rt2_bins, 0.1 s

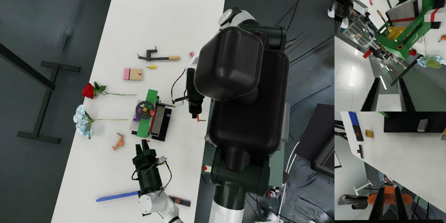R 109 -32 132, -13 64 -76, 13 -75 -65, 20. L 320 190 298, 47 -84 -26, 52 50 -69, 36. Camera 198 234 1250, 5 -22 -97, -98 -22 0

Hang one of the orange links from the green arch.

0 135 131 129 136 138 108 255 128 128 128 128 128 128 152
